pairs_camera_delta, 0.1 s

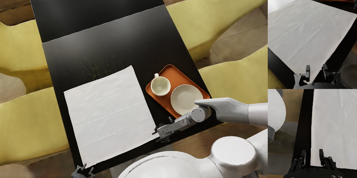R 115 232 924, -64 52 57, -47 -85 25, 32. L -216 373 879, 40 -59 71, 89 45 -13, 31. Camera 1009, 0 -28 -96

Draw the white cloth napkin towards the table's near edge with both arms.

R: position x=-1 y=+2 z=-2 rotation rx=-0.1 ry=-0.3 rz=-0.1 grip=+1 | L: position x=+0 y=+0 z=+0 rotation rx=+0.1 ry=+0.0 rz=+0.0 grip=+1
